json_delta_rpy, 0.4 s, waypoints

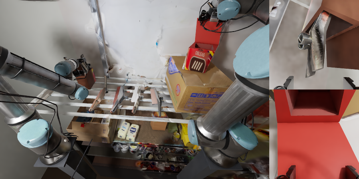R 599 -480 528, 64 -28 -72, 41 91 1, 88. L 564 473 282, 93 21 -30, -28 94 -22, 87. Camera -253 2 679, 76 2 -65, 2 -100 -1

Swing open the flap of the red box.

{"right": {"position": {"x": 1.9, "y": 8.0, "z": -8.0}, "rotation": {"roll": -0.1, "pitch": 1.7, "yaw": 0.2}}, "left": {"position": {"x": 0.2, "y": 0.2, "z": 0.4}, "rotation": {"roll": 0.1, "pitch": 0.1, "yaw": 0.2}, "grip": 1.00}}
